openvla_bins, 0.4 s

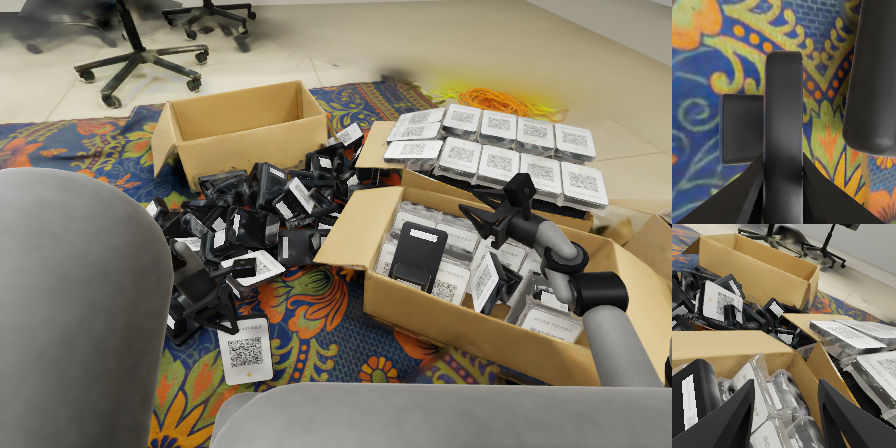R 265 -44 652, -63 -46 63, 71 -66 22, 41. L -199 198 644, 49 80 35, 17 30 -94, 19. Base. Camera 738, 2 -69 -72

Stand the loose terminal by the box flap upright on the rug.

128 128 128 128 128 128 121 130 135 130 128 129 127 15 128 128 128
